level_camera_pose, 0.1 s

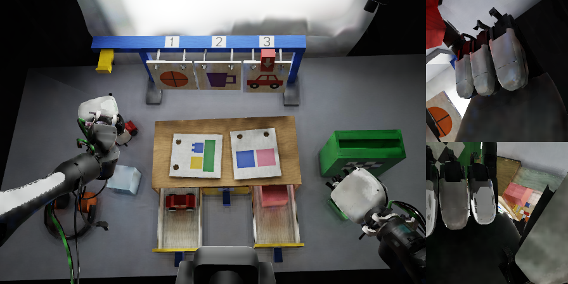R 277 795 142, -8 100 -4, 49 0 -87, 81, tips 36 128 71, 40 22 79, 26 76 4, 40 74 -8, 53 73 -26. L -305 832 354, 50 82 26, -47 0 88, 26, tips 37 -99 70, 36 -47 72, 20 -73 12, 33 -72 -2, 47 -71 -16. Camera 862, -7 93 35, 100 7 0
R569699286492600496549500413081t500500500i500500500m500500500r500500500l500500500 L424708339550582526453500588026t500500500i500500500m500500500r500500500l500500500

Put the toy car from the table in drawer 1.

R569699285492600495549500413086 L425700338551582527454500589000
